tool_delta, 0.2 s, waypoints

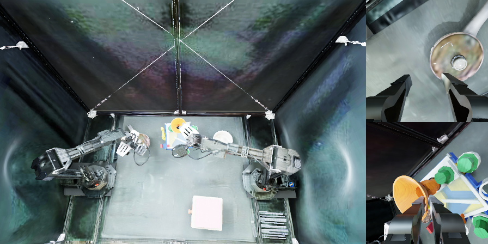R -3 1001 410, -43 71 57, 62 68 -39, 3. L -306 1133 353, 0 100 0, 51 0 86, 46. Camera 1241, -1 91 41, 100 1 0

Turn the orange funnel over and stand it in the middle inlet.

R499511514499500500497 L499500500500500500501
